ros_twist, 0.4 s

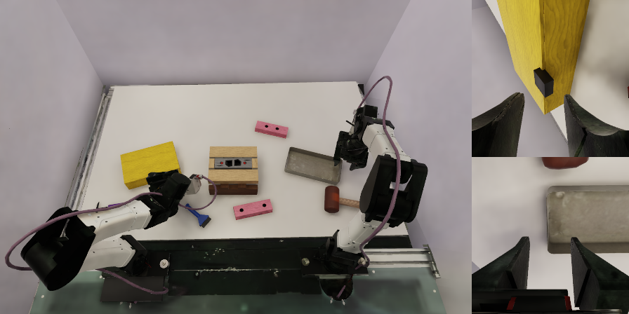R 316 -386 79, 26 -7 -96, 31 95 1, 51. L 263 268 74, 81 24 -54, -51 -17 -84, 45. Camera -177 -4 944, 52 0 -85, -1 -100 0

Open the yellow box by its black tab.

right_twist: {linear: {x: 0.000, y: 0.001, z: 0.000}, angular: {x: 0.00, y: 0.00, z: 0.00}}
right_gripper: {position: 0.050}
left_twist: {linear: {x: -0.001, y: 0.001, z: -0.002}, angular: {x: 0.00, y: 0.00, z: 0.00}}
left_gripper: {position: 0.044}
